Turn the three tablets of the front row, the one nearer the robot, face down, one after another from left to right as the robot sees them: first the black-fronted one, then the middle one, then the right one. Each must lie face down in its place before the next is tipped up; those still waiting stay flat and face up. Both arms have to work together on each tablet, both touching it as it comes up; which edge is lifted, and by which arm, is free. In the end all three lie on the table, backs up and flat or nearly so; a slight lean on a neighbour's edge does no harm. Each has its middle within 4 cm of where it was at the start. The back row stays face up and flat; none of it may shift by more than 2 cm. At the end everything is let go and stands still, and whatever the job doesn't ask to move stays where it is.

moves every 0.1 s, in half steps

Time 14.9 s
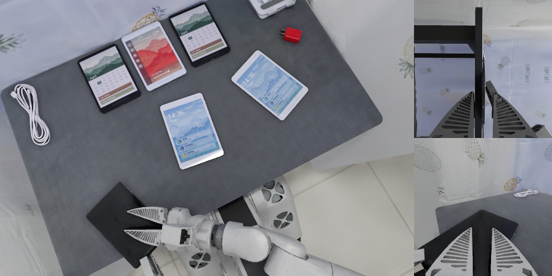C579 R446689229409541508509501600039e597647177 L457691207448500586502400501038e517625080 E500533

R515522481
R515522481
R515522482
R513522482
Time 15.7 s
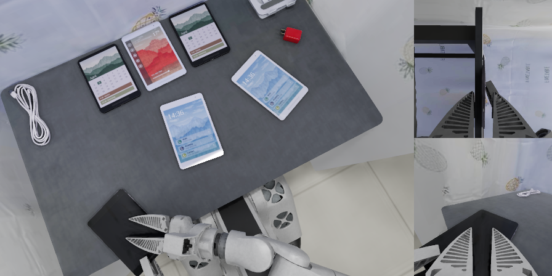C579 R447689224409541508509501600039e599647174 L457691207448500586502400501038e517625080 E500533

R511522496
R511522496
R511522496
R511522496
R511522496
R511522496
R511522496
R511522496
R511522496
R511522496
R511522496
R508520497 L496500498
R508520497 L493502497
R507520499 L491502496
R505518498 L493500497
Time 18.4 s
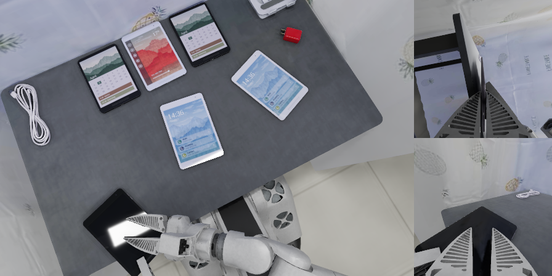C579 R446684225410543508509502600039e598647175 L455686207449501586521403514008e518623078 E500533

R494462519 L495454522484500535492
R493460525 L495452526484498535492
R490460533 L493452534483498536492
R488458536 L490450537483500536492
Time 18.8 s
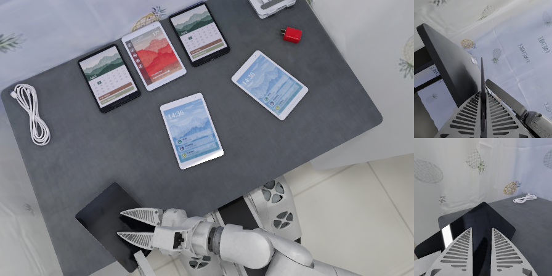C579 R445677230410544508509501600039e594646179 L454679213448501586544414528008e520623078 E500533

R489458539 L491450540484500535492
R489458539 L490452542484500535492
R489462539 L491456540486500535492
R488464536 L491456540486500535492
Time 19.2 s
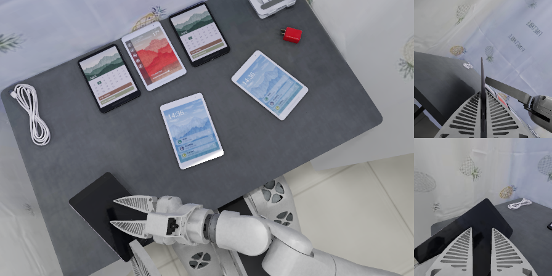C579 R442669237410544508509501600039e590646184 L452673220449500586563432538008e520625080 E500533

R490468531 L493462534484500535492
R494472524498498504500 L494464528484500535492
R495476522499498506500 L496466524483502536492
R495478522499500506500 L497468525483502536492
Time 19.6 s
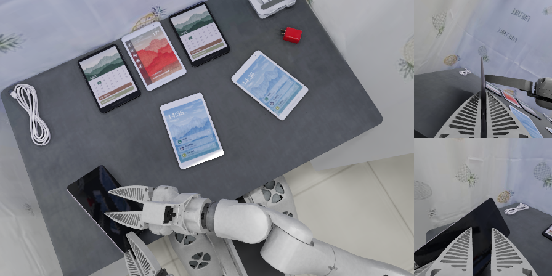C579 R441664242409541507509501600039e587645188 L451670225449500586577456546008e519626082 E500533

R498482523499500506500 L497470527484502535492
R498482523501500507500 L498472528484502535492
R500488524501500507500 L498478528482502534492
R503492528500500509500 L499480530481502533492
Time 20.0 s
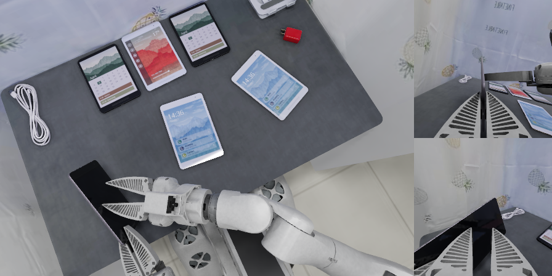C579 R441661248407536508509501600039e587645190 L449667229449500586585483550008e518628083 E500533

R503496528500498511500 L499484530479504532492
R503498528500498509500 L499486530479504532492e480508504
R503502528500500509500 L499486530479504532492
R502502529500500511500 L500486533479504532492
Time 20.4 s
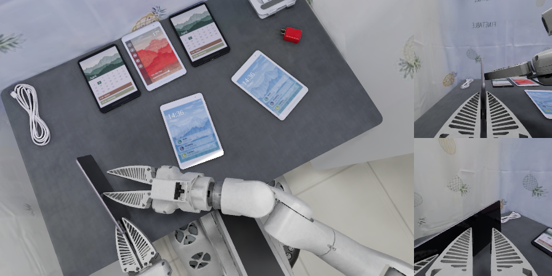C579 R441660254405530508509501600039e588645192 L447667234449503586586511550008e515629084 E500533

R504506530499498508500 L503490532477506531492
R505508528499498508500 L503492532476506529492
R503510528500500509500 L503492532476506529492
R501512527500500509500 L503494532478506529492
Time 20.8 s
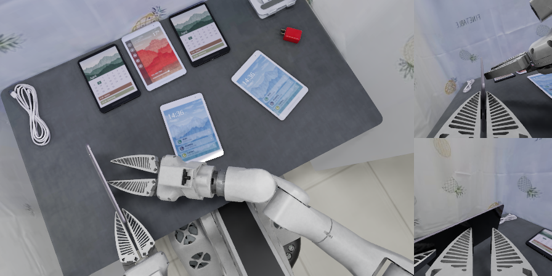C579 R442662260404525509509501600039e588644194 L446667238450508586583535544008e512630085 E500533

R501514527500498509500 L503498532478506529492
R501516527500498509500 L503500532476508529492
R501518527499500506500 L503498532476508529492
R502516525499500506500 L503496532476508529492
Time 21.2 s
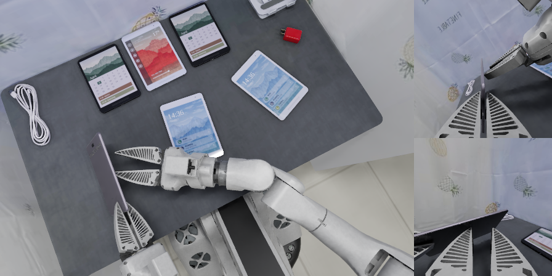C579 R442667266402520509509501600039e586643197 L445669243451515586572562531008e507633088 E500533

R502514525 L502496529476508529492
R501514522500498504500 L500496529476508529492
R501512522 L499496526476510529492
R501514522 L499496526476510529492
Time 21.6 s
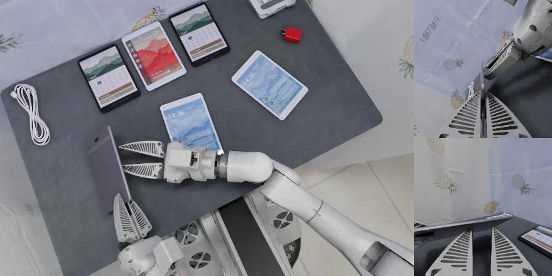C579 R443672270402518508508501600039e585642201 L444670248453521586559580513008e500635092 E500533

R514508526 L498496523476510529492
R527504532 L496496523478510529492
R544504538 L495498520478510529493
R556510541 L496500518478510529493
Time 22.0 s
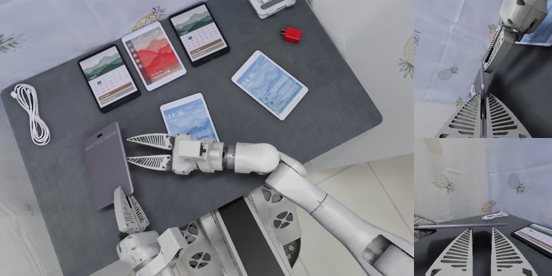C579 R448673276402517507508501600039e586641204 L444671251454526585541591494008e492637096 E500533

R564506542 L497500516477510531493
R567504541 L498500514477510531493
R562504537 L497502512480510530493
R552506530 L496504509483510527493e457492513
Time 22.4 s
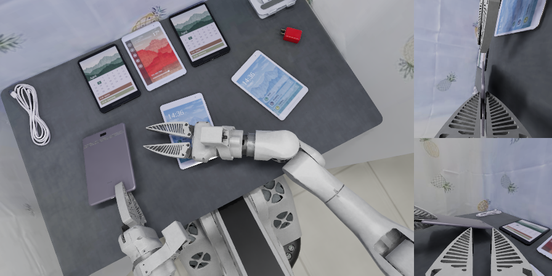C579 R460673284402517508508501600039e591642207 L443673253454530584520595477008e485637100 E500533

R538504522 L498504505489508519493e465492510
R532512517 L498504505493506515493
R528516515 L500506504492506512493
R524516515 L501506503493504510493
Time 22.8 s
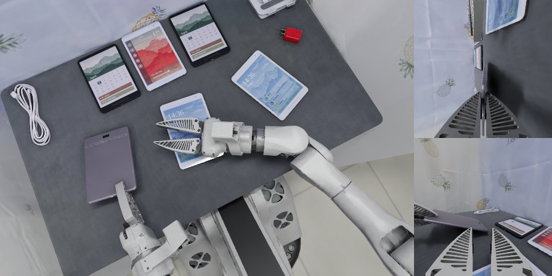C579 R466676286402518507508501600039e593642208 L442675253454531583510595470008e480636101 E500533

R520510514 L503502503496504509493
R518504515 L503504503497504507493
R515502511 L503502503497504507493
R513500510 L506504505
